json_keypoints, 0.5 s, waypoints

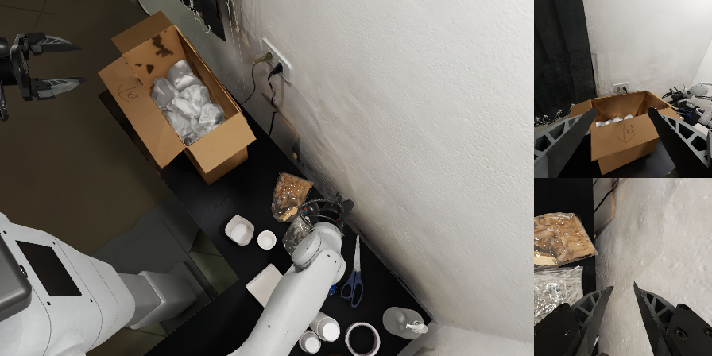R 567 -140 120, 66 35 -67, 73 -7 68, 38. L 254 393 444, 88 -39 -26, -40 -92 3, 82. Camera 276 -202 1108, 18 22 -96, 77 -63 0
{"right": {"points": [488.4, -182.0, 200.0, 545.8, -138.1, 99.8, 588.4, -142.3, 139.3]}, "left": {"points": [147.9, 439.4, 474.4, 233.8, 345.7, 445.1, 274.3, 439.4, 442.2]}}

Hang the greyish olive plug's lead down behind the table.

{"right": {"points": [442.7, -204.6, 246.6, 484.4, -159.2, 131.7, 558.8, -166.0, 201.5]}}
